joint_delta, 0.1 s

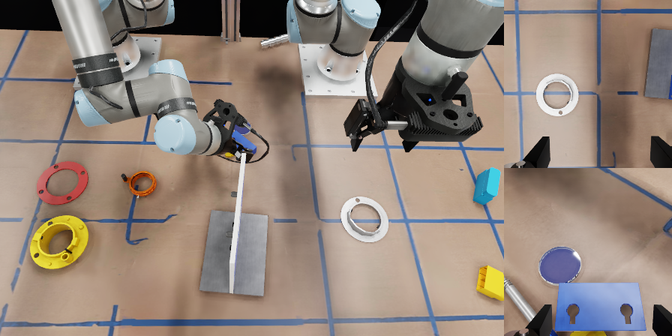R joints 108 -66 115 -118 -57 -125, 335 28 43, -46 44 -77, 69 72 0, 88. L joints -88 -94 -86 -85 90 2, 549 264 354, 7 0 -100, 0 -100 0, 88. Camera 850 11 814, -49 6 -87, 2 100 6

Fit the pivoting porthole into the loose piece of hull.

R509501506483495514500
